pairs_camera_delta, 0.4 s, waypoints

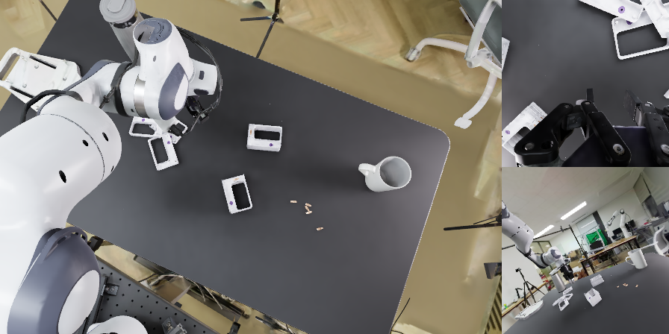R -150 -146 920, 7 29 96, -63 -73 27, 43. Camera 964, 0 -20 -98

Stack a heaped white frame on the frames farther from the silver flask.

position x=-112 y=-11 z=+4 rotation rx=-0.4 ry=+11.3 rz=+30.8 grip=+1
